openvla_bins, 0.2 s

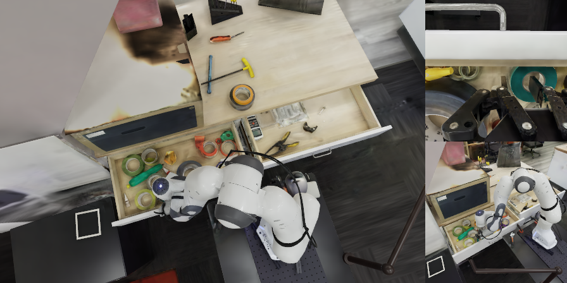R -209 280 1359, 0 30 95, -96 27 -8, 39. Camera 1269, 0 -29 -96

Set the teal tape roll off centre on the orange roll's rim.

128 128 128 128 128 128 111
